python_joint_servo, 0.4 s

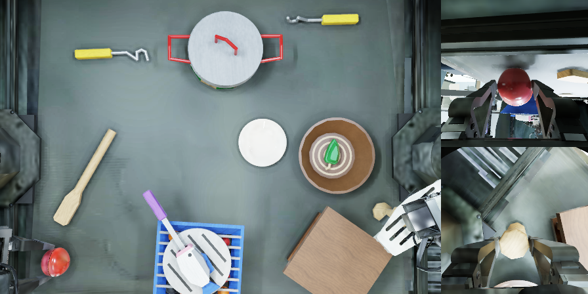R joints 26 -30 58 16 66 -110, -113 -353 80, -18 -18 -97, -65 76 -2, 38. L joints -100 -1 62 65 55 -148, -211 343 31, -9 -75 -66, 99 -10 -3, 51. Camera -2 -3 844, 3 -1 -100, 0 -100 1
right.servo_j([0.462, -0.520, 1.008, 0.278, 1.153, -1.922])
right.gripper.move(0.038)
left.servo_j([-1.747, -0.010, 1.084, 1.134, 0.960, -2.582])
left.gripper.move(0.051)

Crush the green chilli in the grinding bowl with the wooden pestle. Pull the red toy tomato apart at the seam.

right.servo_j([0.457, -0.550, 0.974, 0.268, 1.206, -1.907])
right.gripper.move(0.000)
left.servo_j([-1.749, 0.004, 1.097, 1.140, 0.971, -2.585])
left.gripper.move(0.011)
